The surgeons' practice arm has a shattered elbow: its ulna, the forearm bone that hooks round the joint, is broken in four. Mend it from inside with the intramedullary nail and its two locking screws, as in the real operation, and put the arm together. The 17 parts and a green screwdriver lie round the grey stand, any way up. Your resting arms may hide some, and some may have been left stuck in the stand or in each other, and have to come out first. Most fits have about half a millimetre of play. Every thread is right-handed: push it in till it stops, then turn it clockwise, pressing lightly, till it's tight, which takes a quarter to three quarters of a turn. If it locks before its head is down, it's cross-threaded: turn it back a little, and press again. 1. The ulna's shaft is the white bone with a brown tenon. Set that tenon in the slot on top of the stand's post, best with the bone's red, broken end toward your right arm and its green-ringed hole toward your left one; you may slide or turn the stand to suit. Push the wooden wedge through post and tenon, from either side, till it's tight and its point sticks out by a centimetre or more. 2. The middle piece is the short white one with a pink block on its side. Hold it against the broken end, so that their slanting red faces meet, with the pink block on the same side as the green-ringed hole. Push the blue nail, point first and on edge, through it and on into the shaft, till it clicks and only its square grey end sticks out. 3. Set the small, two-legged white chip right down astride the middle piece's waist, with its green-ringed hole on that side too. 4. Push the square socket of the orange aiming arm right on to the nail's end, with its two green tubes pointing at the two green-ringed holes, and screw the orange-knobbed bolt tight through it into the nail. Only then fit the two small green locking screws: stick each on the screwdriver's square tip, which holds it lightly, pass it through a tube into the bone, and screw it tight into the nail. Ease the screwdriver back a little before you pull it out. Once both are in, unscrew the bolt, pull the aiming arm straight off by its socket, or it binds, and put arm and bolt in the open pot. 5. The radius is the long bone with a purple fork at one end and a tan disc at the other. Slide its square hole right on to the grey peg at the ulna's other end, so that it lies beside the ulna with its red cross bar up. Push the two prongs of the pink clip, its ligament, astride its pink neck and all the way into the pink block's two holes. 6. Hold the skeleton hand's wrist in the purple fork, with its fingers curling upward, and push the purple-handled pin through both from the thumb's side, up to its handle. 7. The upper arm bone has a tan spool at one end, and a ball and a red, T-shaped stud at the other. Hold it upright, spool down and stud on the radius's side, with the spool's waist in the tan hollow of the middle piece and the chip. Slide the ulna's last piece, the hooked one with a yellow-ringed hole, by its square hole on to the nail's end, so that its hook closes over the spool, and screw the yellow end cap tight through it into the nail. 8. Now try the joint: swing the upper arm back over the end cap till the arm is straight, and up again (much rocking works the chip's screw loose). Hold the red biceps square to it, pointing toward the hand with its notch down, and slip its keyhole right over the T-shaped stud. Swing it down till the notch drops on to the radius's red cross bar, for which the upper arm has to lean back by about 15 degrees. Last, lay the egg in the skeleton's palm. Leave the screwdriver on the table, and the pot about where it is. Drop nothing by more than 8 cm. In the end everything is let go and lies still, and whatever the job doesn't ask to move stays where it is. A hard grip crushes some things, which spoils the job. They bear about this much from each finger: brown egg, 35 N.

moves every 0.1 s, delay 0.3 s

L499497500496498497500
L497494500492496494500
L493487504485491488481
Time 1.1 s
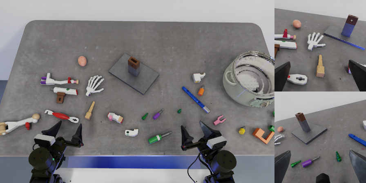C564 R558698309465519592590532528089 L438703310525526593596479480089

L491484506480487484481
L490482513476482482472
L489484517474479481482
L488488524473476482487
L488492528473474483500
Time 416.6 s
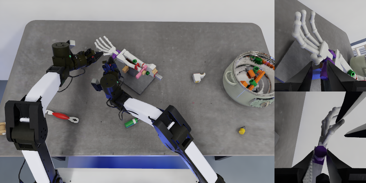C564 R476697385493512599475404510016 L463691386569540560561423481022

R499500497500501500514 L442506479503490512500
R499499493500501500512 L442508475503490513500
R491499485 L443510472502490514500
R491495474498496502500 L446510468501490515500
R492489468497495504500 L447511466501490515500
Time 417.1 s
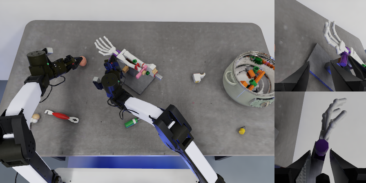C564 R479696386498512599475404511028 L439690377555545571572433486031

R496478460494494511509 L450513462500490515500
R499471455491493516509 L452515460499490515500
R506470450487492520506 L456516456498491515500
R510473446484492522500 L458517454497491515500
R516483443481494522500 L463519452496491515500
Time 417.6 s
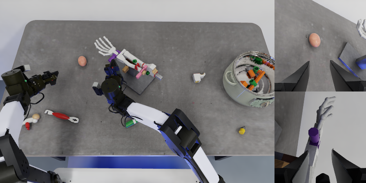C564 R480690375495516599482403514035 L414694361531553579587450499031

R520489442480495521500 L465520450495491514500
R524501448480497520500 L469522448494492514500
R525510454480498519500 L472523446493492514500
R525528473480501517500 L478525446492492514500
R524540489480502516500 L481527445492492513500
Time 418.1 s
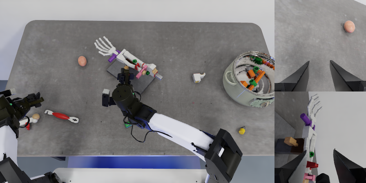C564 R491676352483533593513407535038 L396702338506560579595471515031

R525551502479504515500 L486527447491493512500
R525553506479505516500 L489526450491494511500
R526553506479507518500 L494520463493495508500
R527552503479508519500 L497516474494497506500
R529546502480509519500 L499508487497499503500
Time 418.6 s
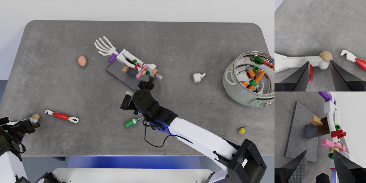C564 R507690347480553583538426556038 L386713313482568571595494530031

R532541503481510519500 L499503494
R536530508486513518500 L500501498
R539521513489514517500 L501501499
R543512517493515515500 L502501499
R546509518494516514500 L502500499
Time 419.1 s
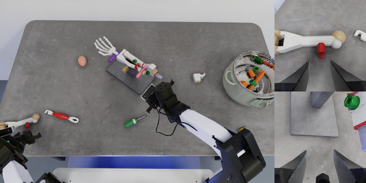C564 R526712353480569569566457562038 L385718305474570566594503534031

R548508515496516513500
R549507514496516513500
R549504512498515514500
R549505509498515514500
R547503506499514513500
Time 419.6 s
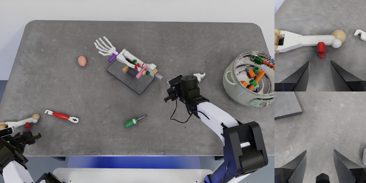C564 R553718362487572569589477540038 L385718305474570566594502534031

R544504503499513512500
R530501501500509510500
R517500501500505508500
R501499500500501505500
R494499499500499504500
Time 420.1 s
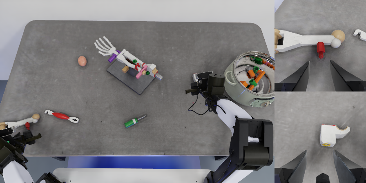C564 R581720366496571570599493513038 L385718305475570566594502533031

R490499499500497503500
R490499499500497502500
R490499499500497502500
R490499499500497502500
R492500499500497502500
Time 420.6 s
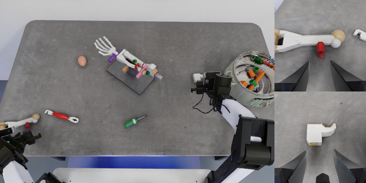C564 R585720366497571570600497507038 L385718305475570566594502533031

R495500499
R497501499
R498501499
hold
hold
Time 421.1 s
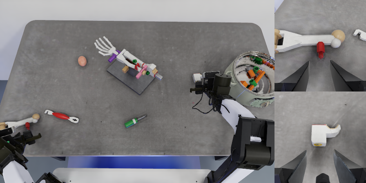C564 R583720366494571570600499510038 L385718305475570566594502533031

hold
R500504503 L499504504
R499508507 L497508508
R499512513 L495513513
R498511517 L494513515
R499510517 L493511514
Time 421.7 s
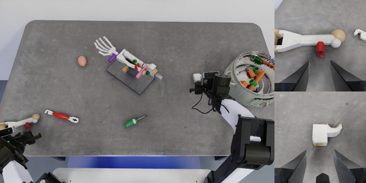C564 R583721366493571570599499510038 L385719305476571566594502533031

R500505512 L494505509
R501504510 L495505507
R501503510 L496505507
R501505509 L496506507
R501504509 L496505506
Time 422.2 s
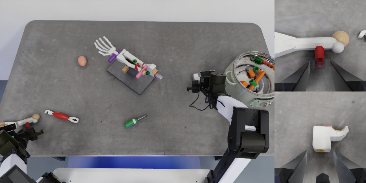C564 R582727371492572569599500511038 L384725310476571566594501533031

R501504509 L496504506
R501502507 L497502505
R501502506 L497502505
R501502507 L496503505
R501501506501501499461 L496502504501499501469
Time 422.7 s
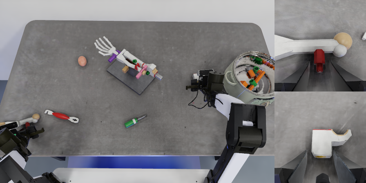C564 R582730374492572569599500511038 L383728313476571566594501533031

R502500504501501500461 L497499503501499501469
R502499503501501500471 L498498502501499501482
R502499503501501500471 L498499501500499500485
R502499503501501500471 L498499501500499500485
R502499502 L498499501500499500485
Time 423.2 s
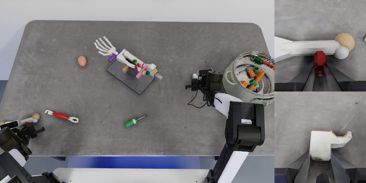C564 R581731375493571570599499511030 L383729314476571566594501533016

R501499502 L498499501
R501499501
R501499501
hold
hold
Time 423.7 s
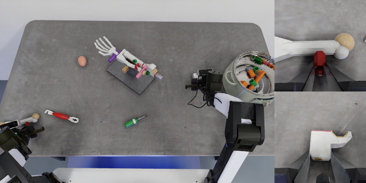C564 R582731376493571570599500510030 L382729314475571566594501534016

hold
R500495500 L500495501
R500491500 L500490501
R495485500502496495490 L503481509503501499490
R491482500504493492490 L506475515505502497490
R480483498509486483490 L514470530508504492490
R473487496513482477490 L520468540511505488490
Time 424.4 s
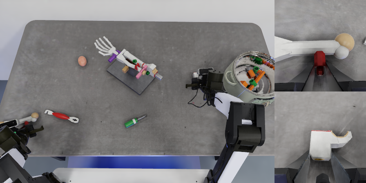C564 R582728376494570571599499510030 L382726315475571566594501534016

R468486494517479471490 L528468546512506485490
R468483493520479469490 L531468547512506484490
R468479490521480467490 L536467545511507483490
R468476487522481467490 L538466543511508482490
R469473481523483466490 L541465540510509482490
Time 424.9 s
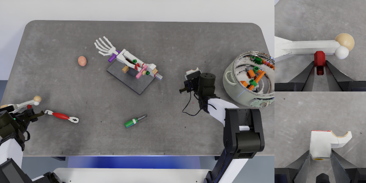C564 R571721375495559581589466530030 L390713331489563577595484527016

R470471477524484466490 L543465538508509482490
R473468471524487466490 L546464534507509482490
R475465467525489466490 L548465531506510481490
R479464463525492467490 L551466526504511481490
R483465461524495469490 L552465524504511481490
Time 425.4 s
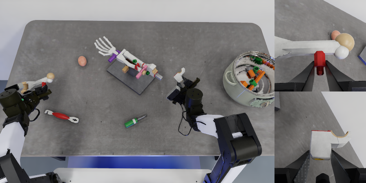C564 R555711366492532595549418531030 L408697351516551585589456510016

R490471468519498476490 L554464520503512482490
R495478476514499483490 L555465517501512482490
R499488487507500491490 L556465512500513482490
R500496494503500496490 L556466509499513482490
R501500497 L557466504498514483490
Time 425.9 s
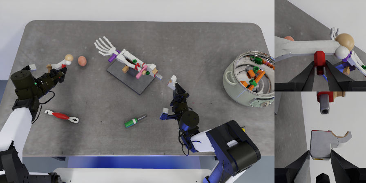C564 R546698350489503599505400503030 L432682362543538582573432494016

R500501497 L557465502497514483490
R500502498 L557465497496515484490
R500502498 L557466494495515484490
R500501498 L557467489494516485490
L556467487494516485490
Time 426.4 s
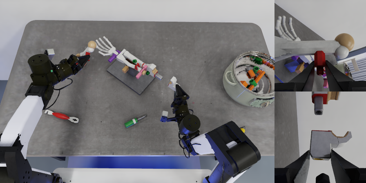C564 R546695349489498599499400498030 L459667366568526569549414484016

L555467482493516486490
L554467480492517487490
L552467475491518488490
L551469473491518489490
L549471470490518490490
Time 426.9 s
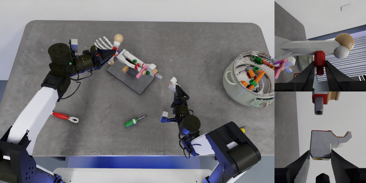C564 R546695348489499599499400498030 L486652360587514547524404485016

L547472468490518491490
L542484477492515493490
L538496486493512494490
L532521505496507497490
L528536517498504498490
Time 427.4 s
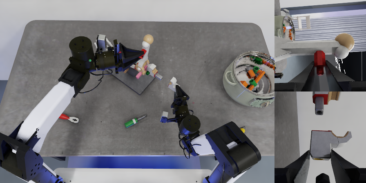C564 R546696348489499599499400499030 L509639347598504519505400496016

L524545522
L521545521
L515533515503499499490
L510525511503499499490
L505511505503500499490
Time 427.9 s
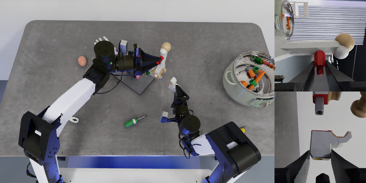C564 R546696348489499599499400499030 L524653351600502510502400504016

L502503502
hold
hold
hold
L499500501
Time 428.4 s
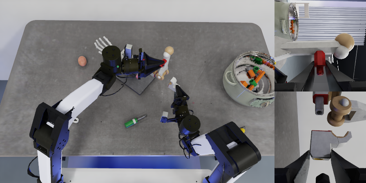C564 R546696348489499599499400499030 L527662354599501510501400503016

L498501501
L495502501502500499490
L492503500502501499490
L492502500
L493501501
L494501502
L495502502
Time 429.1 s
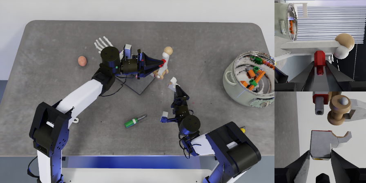C564 R546696348489499599499400499030 L526662354600500509500400500016

L496502502
L495502502
L495503503
L496503503
L497503502
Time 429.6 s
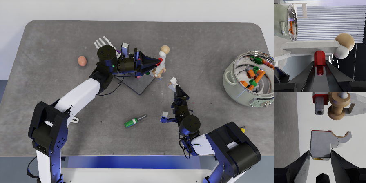C564 R546696348489499599499400499030 L524662356600499509499400499016

L498502501
hold
hold
hold
hold
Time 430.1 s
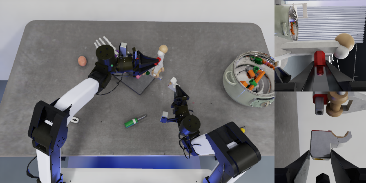C564 R546696348489499599499400499030 L522663357600500509500400499016

R499500501 L499500501
R498500502 L498501501
R495500504 L497501502
R492499506500501499490 L496501503
R491499507 L497501503501501500490
R492499507 L498500502
R494499506499501499490 L499500501
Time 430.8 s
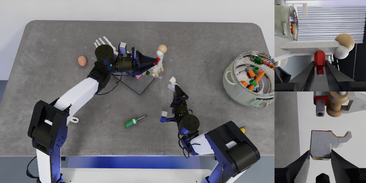C564 R545696349489499599499400499030 L521663357600500509500400500016

R494499505
R494499505
R494499505
R495499504500501500490
R496499503
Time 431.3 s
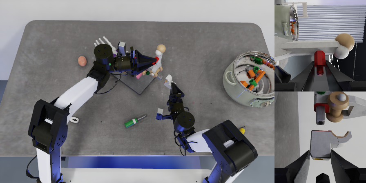C564 R541696351490500600497400500030 L521663358600499508499400499016

R498499503
R499499502
R499499501
hold
R499499501
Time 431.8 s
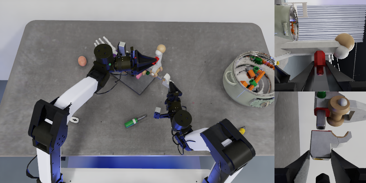C564 R540696352491501600497400501030 L521663358600499508499400499016

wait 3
R498499502
R496499504
R497500503
hold
hold
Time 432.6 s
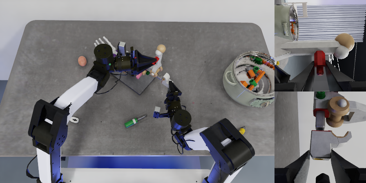C564 R539695353491500600497400500030 L521663358600499508499400499016

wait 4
R499500500
R499500501
R498500502
R497500503
R496500503
R496500503
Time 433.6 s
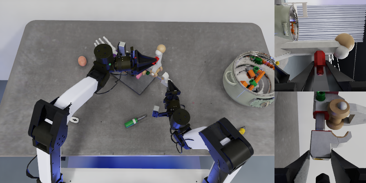C564 R538696354491500600497400500030 L521663358600499508500400499016

R496500503
R496500503
R496500502
R497500501
hold
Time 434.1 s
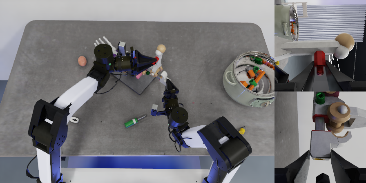C564 R537696355491500600497400500030 L521663358600499508500400499016

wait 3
R499500501
R498500501
R496500502
R495500504
R494500505
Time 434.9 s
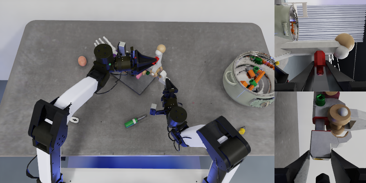C564 R536696356492500600497400500030 L521663358600499508500400499016

R494500505
R496500503
R496500502
R495500503
R495500504
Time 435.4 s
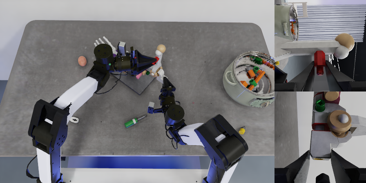C564 R534695358491500600497400500030 L521663358600499508500400499016

R495500504
R496500503
R496501502
R497501501
R497500501
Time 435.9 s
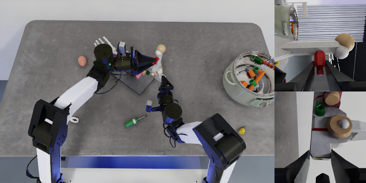C564 R532695359492500600497400500030 L521663358600499508500400499016

R497500501
R497500501
R497500501
R497501501
R497501501
R497501501
R497500501
R497500501
R497500501
R497501501
R497501501
R498501500
R500501500
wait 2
R500501500500499500514
R499501500500499500514
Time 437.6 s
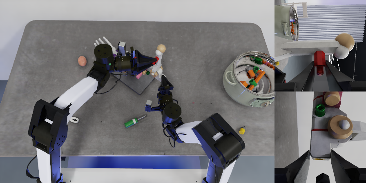C564 R532695359493500600497400500030 L521663358600499508500400499016

R499501500500499500512
R503500500
R503500500
R503500500
R502500500
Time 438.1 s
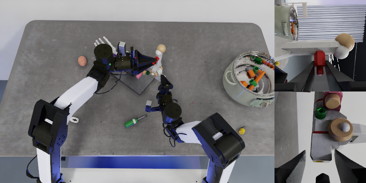C564 R531696360490500600497400500042 L521663358600499508499400499016

R502500495
R502500490
R508500486498502502500
R514500484497503504500
R531504491494506509500
R544507499491509514500
R556510502489513519500
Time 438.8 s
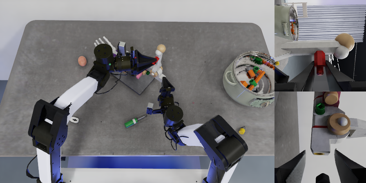C564 R533695356492501600498400501042 L521663358600499508499400499016

R560512501488513522500
R562515496488515523500
R561516491489516524500
R559518484489517526500
R559517480490518527500
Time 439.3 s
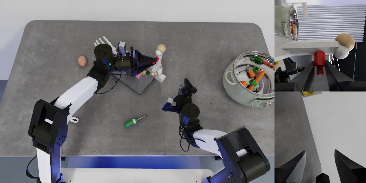C564 R558697355510514598524404511042 L521663358600499508499400499016

R556518474492520528500
R553520469493522528500
R549520463494523529500
R547520459495524529500
R542521455497526530500
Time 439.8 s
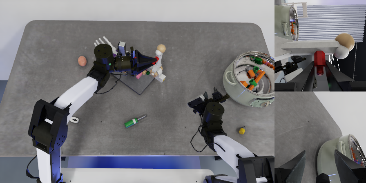C564 R588702346531534589563423507042 L521663358600499508499400499016

R537522451498528530500
R531522448500530530500
R527522446501531529500
R519521448502530528500
R514519450502529526500
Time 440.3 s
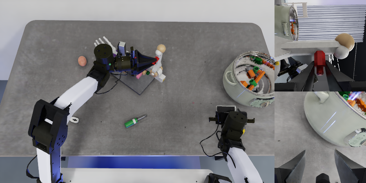C564 R610710325546554570587458475042 L521663358600499508499400499016

R507515462502523520500
R502512473502517514500
R499506487501508507500
R499502495501503503500
hold
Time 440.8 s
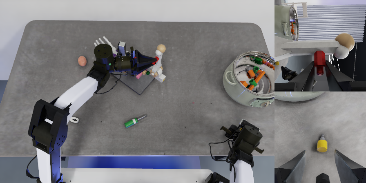C564 R618718304550570551577491437042 L521663358600499508499400499016

hold
hold
hold
hold
hold
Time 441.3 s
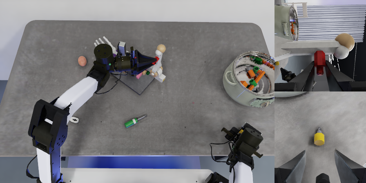C564 R618719301549572549574495433042 L521663358600499508499400499016

R502504502
R505508505
R509512510
R511513512
R510511512
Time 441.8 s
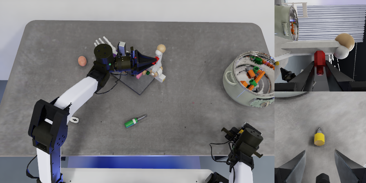C564 R618720302549572549574496433042 L521663358600499508499400499016

R507506509
R506504507
R505505506
R505506506
R505505506
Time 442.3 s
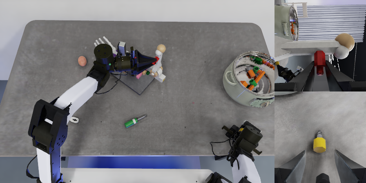C564 R622726305549572549573496432042 L521663358600499508500400499016

R505505505500500500500
R503502504
R503501505
R504501506
R503501505501500499460
